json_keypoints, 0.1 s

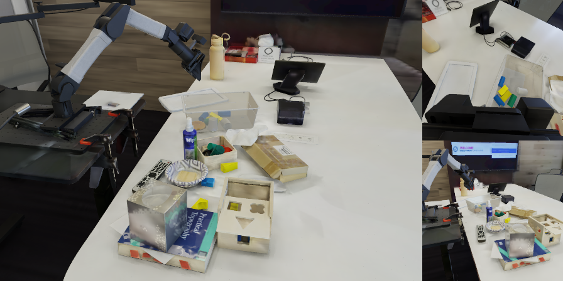R 394 447 200, 58 37 -73, 59 -80 6, 35. Camera 704 -1005 726, -14 85 -50, 99 16 0
{"arm": {"points": [324.5, 402.0, 287.1, 377.3, 469.3, 198.5, 410.1, 424.8, 201.6]}}

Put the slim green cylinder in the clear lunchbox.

{"arm": {"points": [345.6, 371.2, 284.8, 393.1, 435.8, 191.2, 427.6, 391.8, 195.1]}}
